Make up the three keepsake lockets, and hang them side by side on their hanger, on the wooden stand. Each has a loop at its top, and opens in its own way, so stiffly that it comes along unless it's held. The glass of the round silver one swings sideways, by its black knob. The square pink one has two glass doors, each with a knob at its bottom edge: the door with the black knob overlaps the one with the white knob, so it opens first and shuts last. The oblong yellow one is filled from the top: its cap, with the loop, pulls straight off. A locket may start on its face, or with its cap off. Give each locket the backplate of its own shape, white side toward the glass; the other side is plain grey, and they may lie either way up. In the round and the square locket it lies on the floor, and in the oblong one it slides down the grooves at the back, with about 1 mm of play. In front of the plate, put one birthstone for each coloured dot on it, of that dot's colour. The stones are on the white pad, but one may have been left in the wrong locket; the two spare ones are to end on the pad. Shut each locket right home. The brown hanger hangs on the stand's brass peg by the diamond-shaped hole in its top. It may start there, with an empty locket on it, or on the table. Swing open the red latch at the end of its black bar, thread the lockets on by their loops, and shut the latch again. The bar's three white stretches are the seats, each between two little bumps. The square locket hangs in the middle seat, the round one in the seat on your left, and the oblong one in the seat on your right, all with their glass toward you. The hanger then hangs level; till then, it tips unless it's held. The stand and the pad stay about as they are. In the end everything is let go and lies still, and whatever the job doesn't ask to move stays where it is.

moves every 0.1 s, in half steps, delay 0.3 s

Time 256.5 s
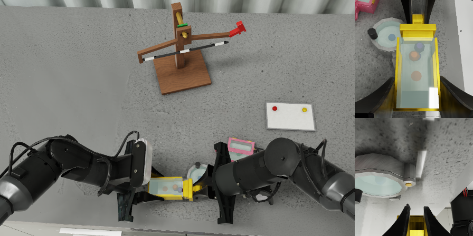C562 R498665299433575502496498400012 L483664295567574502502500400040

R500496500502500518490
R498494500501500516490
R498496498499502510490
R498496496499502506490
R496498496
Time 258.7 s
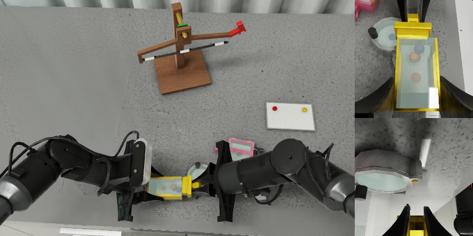C562 R498664300427568505493499400012 L482664295567575502502500400040

R498498496
hold
R508498497
R518498496
R518498494
R516498497
R514502503
R512502505
R513504507
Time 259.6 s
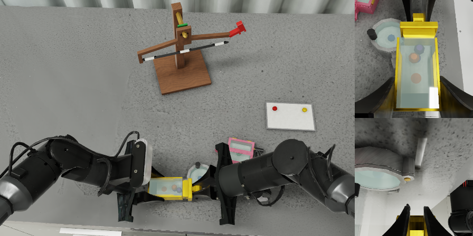C562 R498663298426567502496499400012 L483664295567574501502500400040

R511504509
R511504509
R511504509
R509504507
R504502506
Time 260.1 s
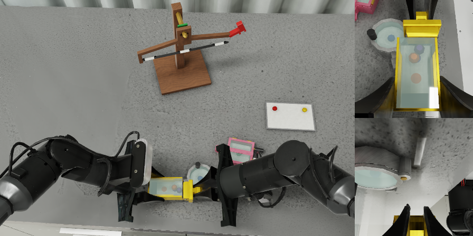C562 R498663298426567502497499400012 L483664295567574501502500400040

R502502504
R502502504
R502502504
hold
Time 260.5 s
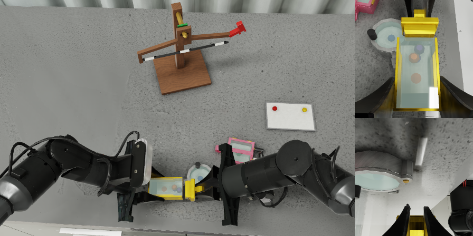C562 R499663298426567502495498400012 L483664295567574501502500400040

hold
hold
hold
R498500502
hold
